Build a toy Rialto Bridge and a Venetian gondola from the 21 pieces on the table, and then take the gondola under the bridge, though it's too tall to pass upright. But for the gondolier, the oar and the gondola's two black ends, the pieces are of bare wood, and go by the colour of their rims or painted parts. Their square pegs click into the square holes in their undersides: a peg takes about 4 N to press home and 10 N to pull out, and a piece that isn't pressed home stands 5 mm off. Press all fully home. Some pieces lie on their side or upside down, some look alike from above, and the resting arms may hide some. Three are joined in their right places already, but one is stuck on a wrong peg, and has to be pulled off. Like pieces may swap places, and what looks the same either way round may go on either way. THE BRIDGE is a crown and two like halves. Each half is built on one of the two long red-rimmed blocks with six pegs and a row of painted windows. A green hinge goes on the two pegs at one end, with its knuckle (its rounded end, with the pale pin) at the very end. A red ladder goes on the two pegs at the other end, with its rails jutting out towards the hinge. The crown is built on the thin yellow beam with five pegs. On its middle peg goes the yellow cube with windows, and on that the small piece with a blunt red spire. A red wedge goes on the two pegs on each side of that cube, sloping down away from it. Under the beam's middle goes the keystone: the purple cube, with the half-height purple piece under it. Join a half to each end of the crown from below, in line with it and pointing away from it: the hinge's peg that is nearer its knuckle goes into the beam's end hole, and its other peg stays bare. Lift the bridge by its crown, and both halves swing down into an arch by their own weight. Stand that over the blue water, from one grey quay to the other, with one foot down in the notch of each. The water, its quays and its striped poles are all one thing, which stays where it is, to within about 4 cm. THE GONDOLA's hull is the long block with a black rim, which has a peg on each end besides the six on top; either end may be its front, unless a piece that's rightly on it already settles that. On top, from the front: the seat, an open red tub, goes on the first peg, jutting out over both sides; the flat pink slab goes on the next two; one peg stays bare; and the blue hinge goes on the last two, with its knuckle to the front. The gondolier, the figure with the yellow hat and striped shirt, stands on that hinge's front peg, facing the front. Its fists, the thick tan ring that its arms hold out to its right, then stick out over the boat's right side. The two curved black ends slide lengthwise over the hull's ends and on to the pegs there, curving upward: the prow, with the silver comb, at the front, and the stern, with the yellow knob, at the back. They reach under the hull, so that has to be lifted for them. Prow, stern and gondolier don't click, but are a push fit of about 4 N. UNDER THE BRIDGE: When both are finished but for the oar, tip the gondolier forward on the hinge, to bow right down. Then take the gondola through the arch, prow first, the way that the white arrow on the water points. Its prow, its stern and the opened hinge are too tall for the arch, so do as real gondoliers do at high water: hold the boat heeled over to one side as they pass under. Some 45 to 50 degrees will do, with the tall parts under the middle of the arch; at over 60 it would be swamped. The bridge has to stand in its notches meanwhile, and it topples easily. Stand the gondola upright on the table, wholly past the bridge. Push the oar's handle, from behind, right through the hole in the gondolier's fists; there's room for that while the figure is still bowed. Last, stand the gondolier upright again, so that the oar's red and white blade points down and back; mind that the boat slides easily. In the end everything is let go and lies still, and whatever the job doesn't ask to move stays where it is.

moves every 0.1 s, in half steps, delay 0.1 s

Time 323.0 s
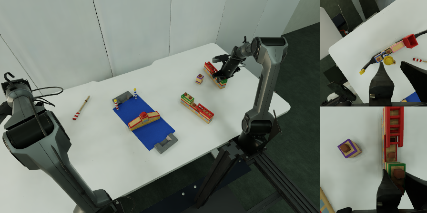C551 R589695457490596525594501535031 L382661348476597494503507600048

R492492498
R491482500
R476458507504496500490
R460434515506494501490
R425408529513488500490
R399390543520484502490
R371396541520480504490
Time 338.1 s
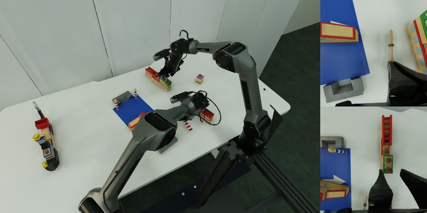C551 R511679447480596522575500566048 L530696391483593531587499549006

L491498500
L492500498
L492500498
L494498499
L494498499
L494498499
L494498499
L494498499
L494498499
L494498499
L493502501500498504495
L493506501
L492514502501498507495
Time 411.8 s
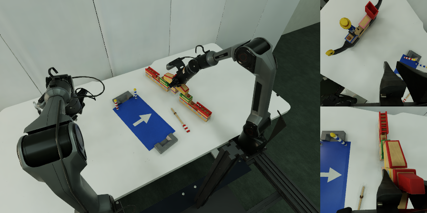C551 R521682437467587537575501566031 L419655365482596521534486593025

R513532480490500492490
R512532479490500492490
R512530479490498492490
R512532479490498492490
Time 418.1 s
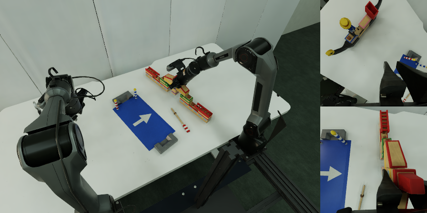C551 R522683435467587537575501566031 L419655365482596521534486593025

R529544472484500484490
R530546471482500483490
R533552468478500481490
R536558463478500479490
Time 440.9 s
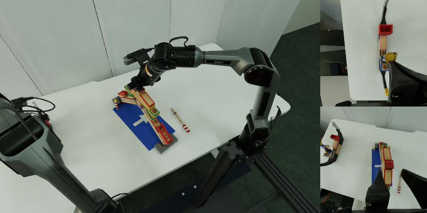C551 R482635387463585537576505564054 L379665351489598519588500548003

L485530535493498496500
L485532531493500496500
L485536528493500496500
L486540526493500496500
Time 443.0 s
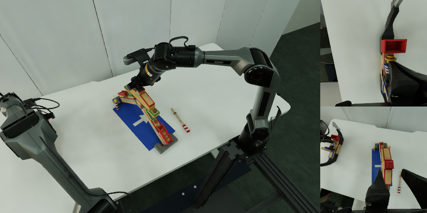C551 R482635387463585537576505564054 L372684365494599513587499549003

L490456515507500508500
L492442511507498508500
L493428508507498508500
L497432505505500507500
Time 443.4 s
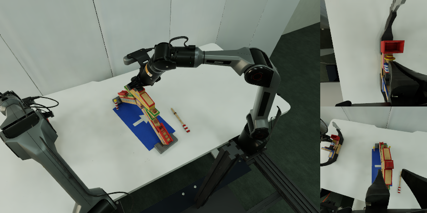C551 R482635387463585537576505564054 L371680366492599515587499549003

L500446500
L501466498
L501478498
L499482502
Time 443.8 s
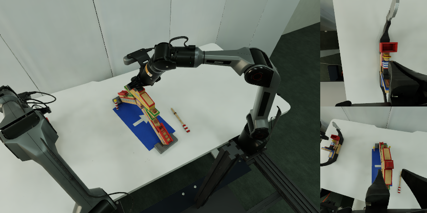C551 R482635387463585537576505564054 L371674366491598517587500548003

L499482502
L499484502
L499484502
L499482502
L499484502
L499482502
L499482502
L499484502
L499484502
L499484502
L499484502
L499482502
L497486501
L499490502
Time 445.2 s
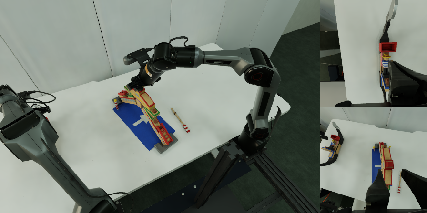C551 R482635387463585537576505564054 L371673366491598517587500548003

L500494500
L500494500
L500494500
L500496500
L500496500
L500496500
L500496500
L500496500
L505492491
L511488481504500502500
L525486454509500505540
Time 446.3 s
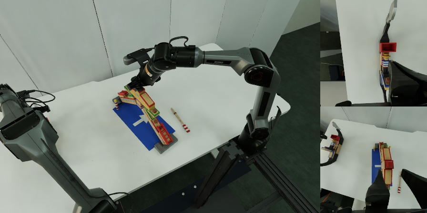C551 R482635387463585537576505564054 L372672366490598517587501549003

L533486436514500508540
L543494414519500511540
L547502402525500513521
L544520408525500513509
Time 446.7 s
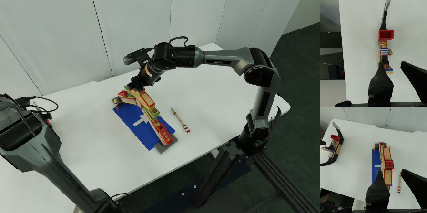C551 R482635387463585537576505564054 L379669354487596523587500549053

L537534420523500512500
L522540448517500511500
L511540467511500508500
L500528487506500506500
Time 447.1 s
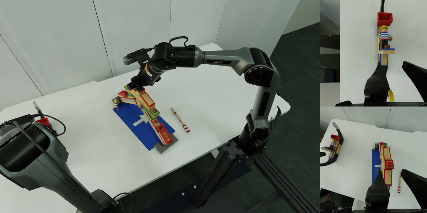C551 R482635387463585537576505564054 L386674341482592534588499548058

L496520495
L496512500
L496512498
L500512496
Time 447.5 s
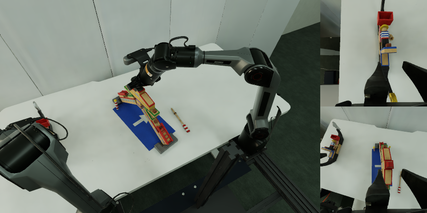C551 R482635387463585537576505564054 L386675341480591536588500547058

L500512496
L500512496
L500512496
L500512496
L500512496
L500512496
L499508497
L499504497
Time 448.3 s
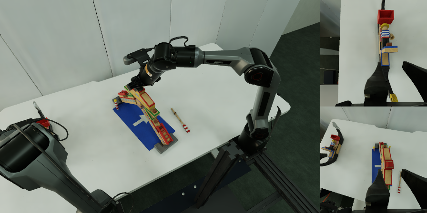C551 R482635387463585537576505564054 L386677341480591536588500548058

hold
hold
R511500508495504504500 L499506502
R524500515491508509500 L498512504
R547508530481518519519 L496522507
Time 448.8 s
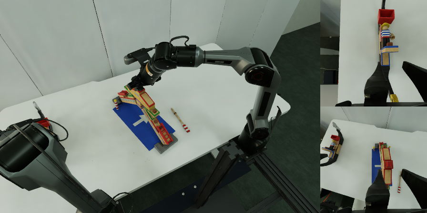C551 R483635388463585537577506564054 L386677340480591536588500548058

R562516541470528529519 L495530509
R573530549461542542510 L493540512
R578538554453552552500 L491546516
R570550552452560558500 L492548519
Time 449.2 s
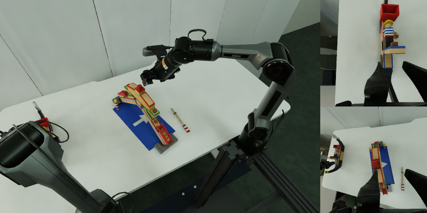C551 R495637395455584531584527547073 L384682341480591536587500549058

R559556550454564559500 L494544519502500501500
R541566543457568558500 L494536519
R531574540459572558500 L495528518
R507586529462574557500 L497518514
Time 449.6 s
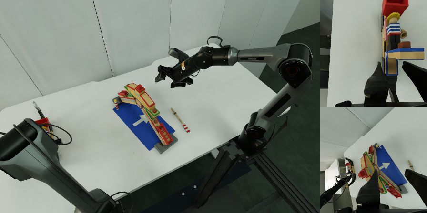C551 R505647403442576529580560506073 L383690343480591536587499550058

R488594521463574555500 L498510512
R466604511473568545500 L499504511499502502460
R472580505486546526500 L497500510501502503460
R469592506491548516500 L497496510501502503460
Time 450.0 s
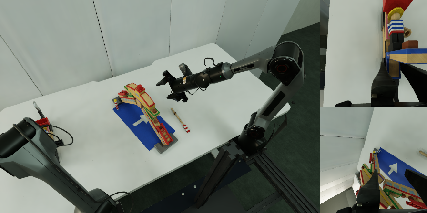C551 R504662406435565539555576466073 L383692344480591535587500549037

R460594499496542511500 L498488508501502503470
R448600487500538509500 L498480508501502503470
R455574487501526507500 L502468508497510510470
R464548492504518505500 L507456508495518518490
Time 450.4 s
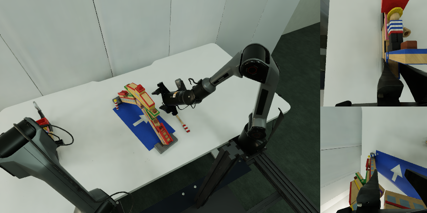C551 R496679404441563552541578453073 L383692344480592535587501549031

R481524497503510504500 L517450511490530531490
R491514500504506502500 L519448515489538542490
R499508502 L518452517488546551490
R502506501 L515456518490552556490
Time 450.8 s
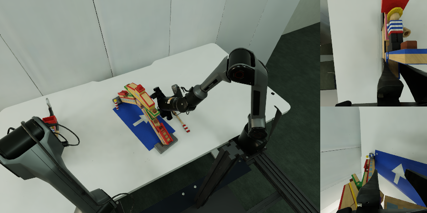C551 R493681403442561554539579452073 L388689343475592531593515532031

R502506501 L516460520494554556490
R503508499 L519460524497558555490
R503508499 L520460529500560555490
R501508498 L526460532504564555490
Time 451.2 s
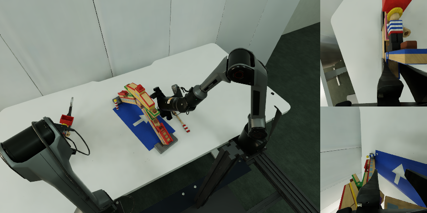C551 R493681404442561555538579452073 L395687342462586535591542496031

R503508499 L529464534508566552490
R503508499 L534466537512566550490
R503508499 L541468538516568545490
R503508499 L550474539521570541490
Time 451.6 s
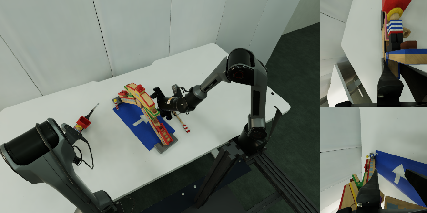C551 R493681404442561555538579452073 L401687344459576550572561466031

R503508499 L559484539528570531490
R503508499 L561492538533568523490
R503506499 L565498540533560511490
R503504499 L565502540532550504490
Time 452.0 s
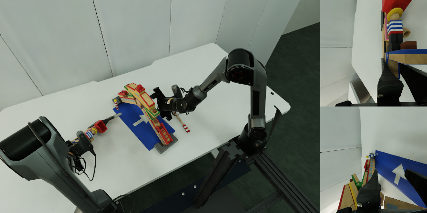C551 R493681404442560555538579453073 L409688346470566569550572452031

R502504501 L554500539528534499490
R502504501 L543498535522520498490
L528492529516510500490
L520488527513506500490
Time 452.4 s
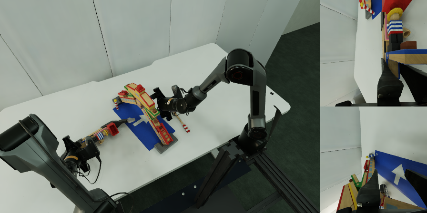C551 R493681404443560555538579453073 L417691350484560579542576451031

L512486520512502500490
L507484517509500500490
L504484514509500500490
L502482513509500500490
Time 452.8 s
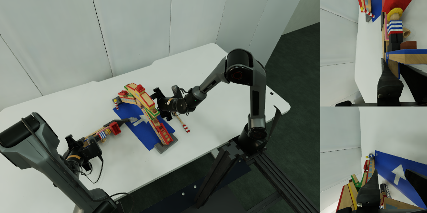C551 R493682404443561555538579452073 L419692352485558580541577451031

L500482512509500500490
L502484513508500498490
L500484512507500499490
L500484512507500499490
L503484511508500498490
L503484511508500498490
L504484509508500498490
L503484511508500498490
L503484511508500498490
L501484510508500498490
L501484510508500498490
L503484511508500498490
L503484511508500498490
L503484511508500498490
L503484511508500498490
L503484511508500498490
L503484511508500498490
L501484510507500499490
L502486508507500499490
